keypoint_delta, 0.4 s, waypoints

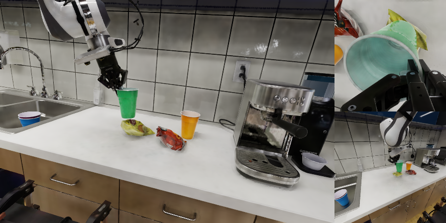R -186 139 674, 36 93 7, -92 34 20, 8. Camera 329, 3 28 96, 100 -10 0

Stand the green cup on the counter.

R443505417483506509491500508
